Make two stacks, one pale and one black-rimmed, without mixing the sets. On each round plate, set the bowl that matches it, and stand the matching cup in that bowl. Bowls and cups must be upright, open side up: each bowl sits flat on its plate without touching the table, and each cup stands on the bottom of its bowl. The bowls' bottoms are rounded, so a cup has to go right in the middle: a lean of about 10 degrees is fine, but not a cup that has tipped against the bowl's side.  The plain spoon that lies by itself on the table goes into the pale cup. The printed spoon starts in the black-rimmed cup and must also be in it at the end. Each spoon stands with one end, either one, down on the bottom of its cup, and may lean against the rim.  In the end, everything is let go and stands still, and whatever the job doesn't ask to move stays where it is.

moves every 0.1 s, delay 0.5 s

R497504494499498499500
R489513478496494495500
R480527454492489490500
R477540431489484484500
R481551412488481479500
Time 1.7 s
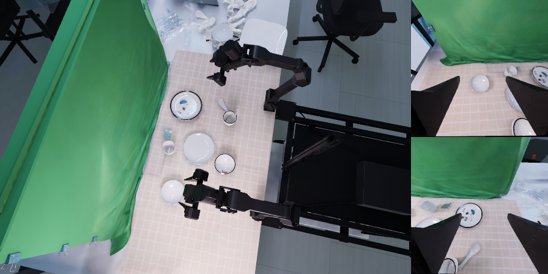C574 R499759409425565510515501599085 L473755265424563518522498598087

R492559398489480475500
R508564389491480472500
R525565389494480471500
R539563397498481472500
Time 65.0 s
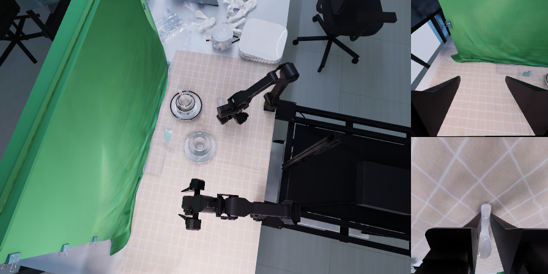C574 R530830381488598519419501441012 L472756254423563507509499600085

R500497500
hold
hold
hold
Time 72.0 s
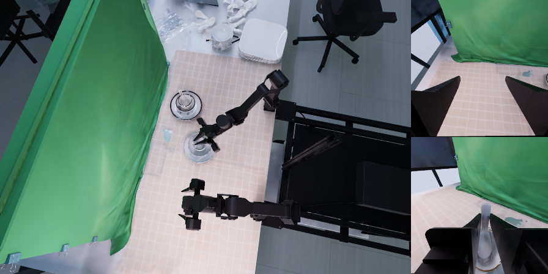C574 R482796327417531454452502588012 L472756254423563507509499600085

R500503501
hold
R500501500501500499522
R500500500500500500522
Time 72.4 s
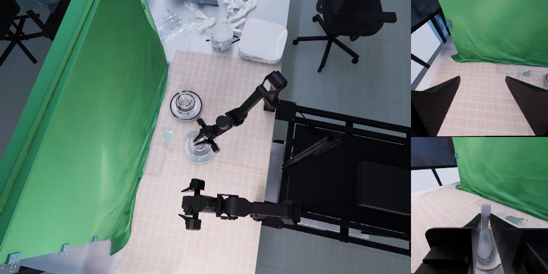C574 R482799327417531454452502588012 L472756254423563507509499600085

R500501500500500500520
hold
hold
hold
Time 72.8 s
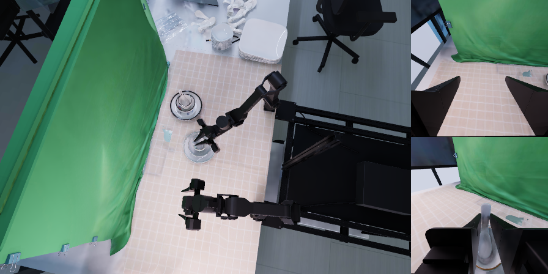C574 R482799327417532454452502588013 L472756254423563507509499600085

hold
hold
R504498502
R507497504
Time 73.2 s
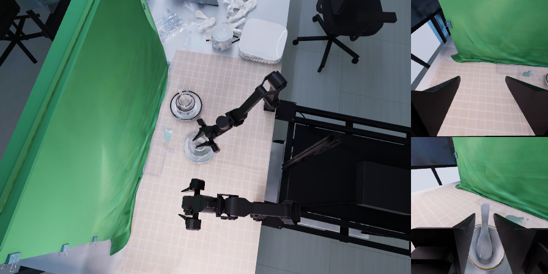C574 R482799327417532454452502588033 L472756254423563507509499600085

R508497504
R508498504
R507498503
R506498503
R506499503
R503498502
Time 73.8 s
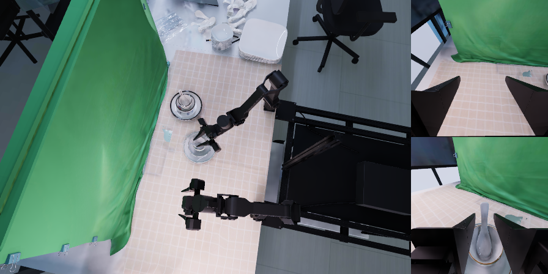C574 R483799328417532454452502588033 L472756254423563507509499600085

R503497502
R505497502
R505494502
R503493501
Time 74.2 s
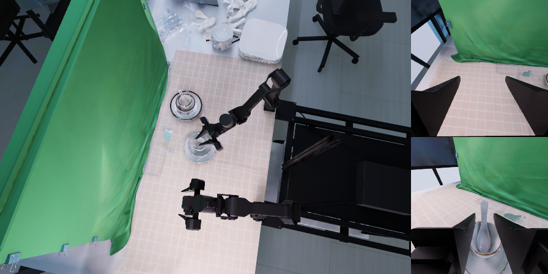C574 R486798330417532454452502588033 L472756254423563507509499600085

R501491501500500500540
R501490500500500500540
R500493500500500500538
R500497500500500500517
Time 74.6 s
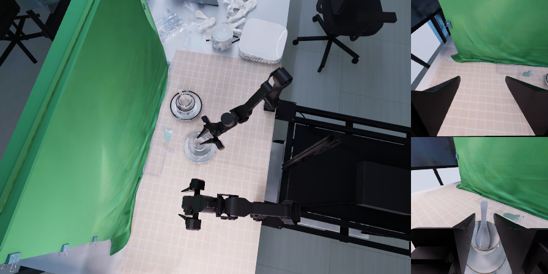C574 R487797330417532454452502588033 L472756254423563507509499600085

R500500500500500500506
hold
hold
R495494505499501501500
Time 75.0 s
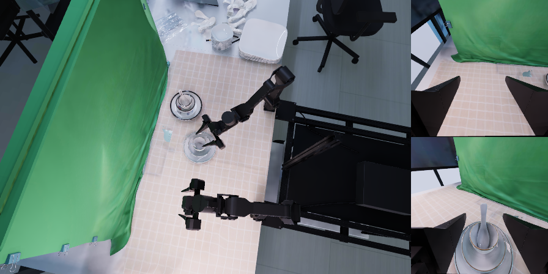C574 R488794331417532454452502588074 L472756254423563507509499600085

R483477521498506503500
R468454545497512505500
R461432568496517508500
R463415589496521510500
R476404604497523511500
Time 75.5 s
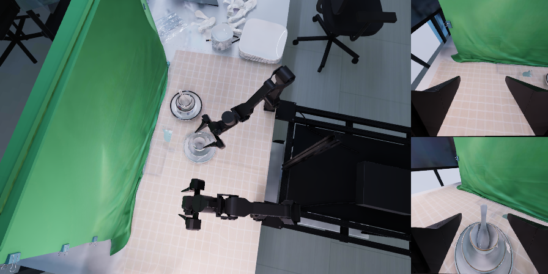C574 R488793331417532454452502588085 L472756254423563507509499600085

R495398613498524512500
R516401611500524512500
R532409598501522512500
R541424578502519510500
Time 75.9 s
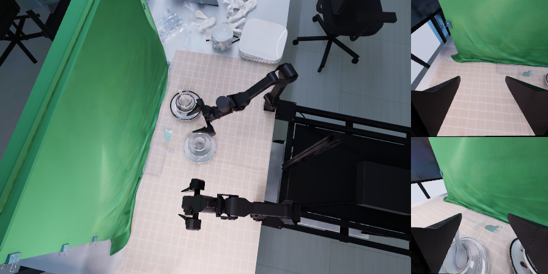C574 R475773351408523469469503595085 L472756254423563507509499600085

R539443555502515508500
R527466532501509504500
R511487512500503501500
R502498502
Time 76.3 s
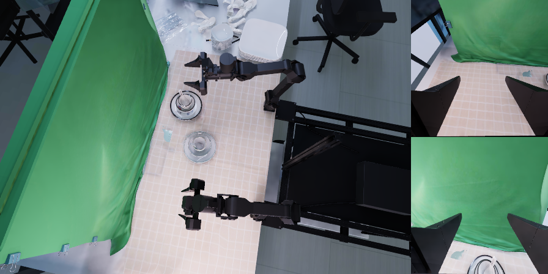C574 R474734394400506501501503600085 L472756254423563507509499600085

hold
hold
hold
hold
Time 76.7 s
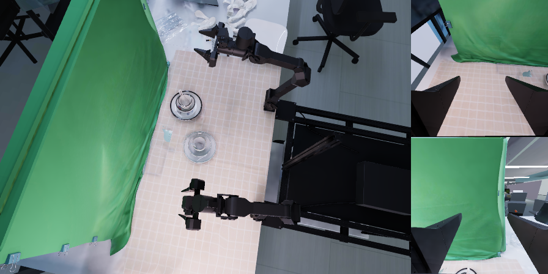C574 R486713414402497519519503598085 L472756254423563507509499600085

hold
hold
hold
hold
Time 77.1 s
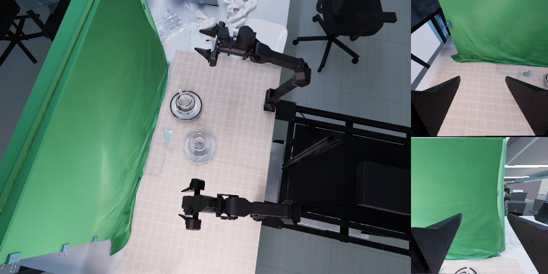C574 R486713415402497519519503598085 L472756254423563507509499600085

hold
hold
hold
hold
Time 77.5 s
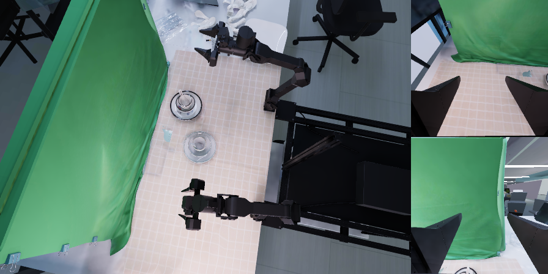C574 R486713415402497519519503598085 L472756254423563507509499600085

hold
hold
hold
hold
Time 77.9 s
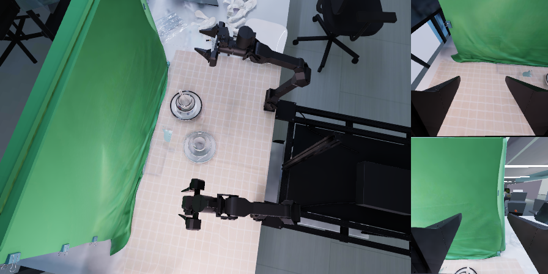C574 R486713415402497519519503598085 L472756254423563507509499600085

done
